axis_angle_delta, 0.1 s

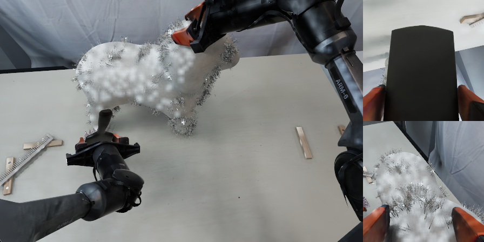R 441 -83 377, 50 67 -55, 83 -56 7, 59. L 354 142 115, 81 33 -49, -21 93 28, 68. Camera 1 0 701, 55 -11 -83, -14 -99 3

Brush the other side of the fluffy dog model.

right position: -0.5 0.3 3.3; rotation: 0.52 -0.80 -0.28 3.9; gripper: 6.0
left position: -1.0 0.2 -0.1; rotation: -0.79 0.03 0.61 25.3; gripper: 2.8
